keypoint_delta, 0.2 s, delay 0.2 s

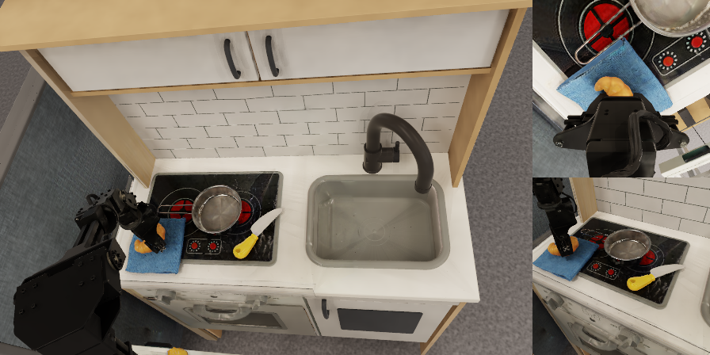R -350 708 307, -2 100 1, 74 2 -67, 31. Camera 808, -16 85 50, 98 19 0

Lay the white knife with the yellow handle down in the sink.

R500506499482500515519500482
